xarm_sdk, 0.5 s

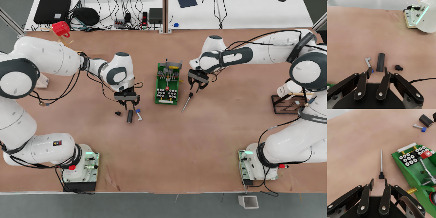R 421 -179 62, -37 18 -91, 49 87 -2, 39. L 288 238 71, -48 4 -88, -2 100 5, 46. Camera -88 20 1054, 35 1 -94, 0 -100 -1
right.set_servo_cartesian([420.6, -178.7, 62.1, -178.6, -24.4, 150.2])
right.set_gripper_position(371)
left.set_servo_cartesian([287.6, 237.9, 71.3, 176.4, -28.7, -177.2])
left.set_gripper_position(441)

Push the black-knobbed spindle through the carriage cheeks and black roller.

right.set_servo_cartesian([422.7, -172.6, 57.6, -180.0, -26.3, 151.1])
right.set_gripper_position(367)
left.set_servo_cartesian([274.7, 246.5, 59.9, 179.9, -30.1, -184.5])
